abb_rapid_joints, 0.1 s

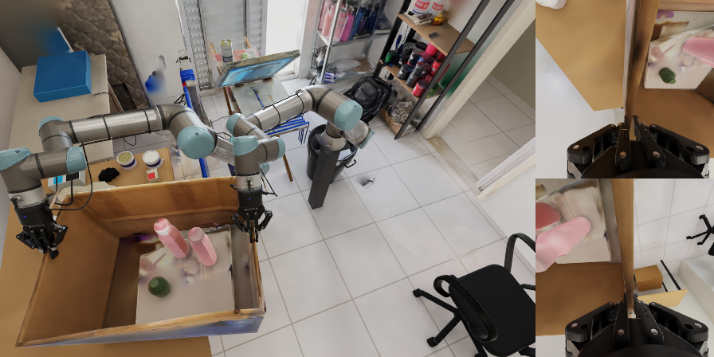R joints -156 -51 41 -108 -58 -45, -592 389 409, -64 15 -75, -23 -97 1, 13. L joints 193 -54 39 -92 -57 -61, -446 987 428, -59 12 -80, -19 -98 -1, 11. Camera -933 462 1247, 53 -19 -82, -33 -94 0
T_ROB_R: MoveAbsJ [-156.0,-50.6,40.6,-107.6,-58.4,-44.5], vmax, fine, tool0;
T_ROB_R: g_MoveTo 12.8;
T_ROB_L: MoveAbsJ [192.7,-54.1,39.5,-92.5,-56.9,-61.3], vmax, fine, tool0;
T_ROB_L: g_MoveTo 11.4;

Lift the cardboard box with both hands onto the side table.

T_ROB_R: MoveAbsJ [-156.6,-46.4,34.2,-105.5,-58.9,-44.5], vmax, fine, tool0;
T_ROB_R: g_MoveTo 0.0;
T_ROB_L: MoveAbsJ [192.2,-50.3,34.1,-90.5,-56.4,-61.2], vmax, fine, tool0;
T_ROB_L: g_MoveTo 0.5;
